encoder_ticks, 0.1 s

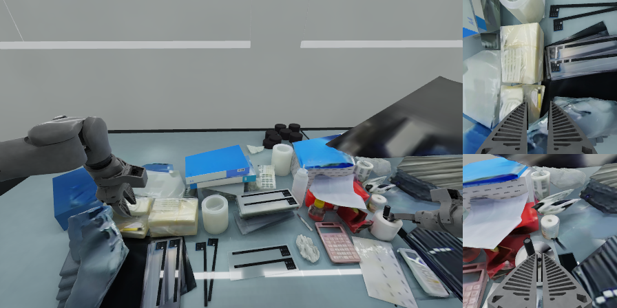R joints -79 -46 30 -85 29 -53 29, 391 -625 123, 71 -1 -71, -11 -99 -9, 7. L joints 27 84 48 -128 10 47 -76, 349 377 216, 26 8 -96, -96 -6 -27, 40. Base. Camera -115 26 699, 87 0 -50, 0 -100 0
1148,1523,2390,1083,2383,1450,2377,7,2357,3001,2597,594,2165,2580,1182,40,0,0,2048

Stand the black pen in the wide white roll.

1143,1520,2406,1065,2383,1432,2377,0,2357,3001,2597,594,2165,2580,1182,40,0,0,2048
